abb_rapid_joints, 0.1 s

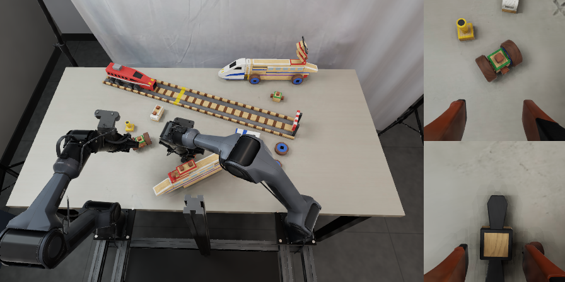R joints 54 130 -99 -14 60 82, 266 81 35, 25 -6 -97, -25 -97 0, 51. L joints -5 56 -36 -3 45 5, 230 277 163, 50 -5 -87, -11 -99 0, 50. Camera -192 -49 903, 50 3 -86, 3 -100 -2
T_ROB_R: MoveAbsJ [54.1,129.9,-98.5,-13.5,60.4,82.0], vmax, fine, tool0;
T_ROB_R: g_MoveTo 50.9;
T_ROB_L: MoveAbsJ [-5.1,56.4,-35.8,-3.4,45.5,5.4], vmax, fine, tool0;
T_ROB_L: g_MoveTo 50.2;

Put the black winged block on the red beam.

T_ROB_R: MoveAbsJ [53.4,131.2,-97.4,-13.7,57.6,82.2], vmax, fine, tool0;
T_ROB_R: g_MoveTo 51.1;
T_ROB_L: g_MoveTo 51.7;
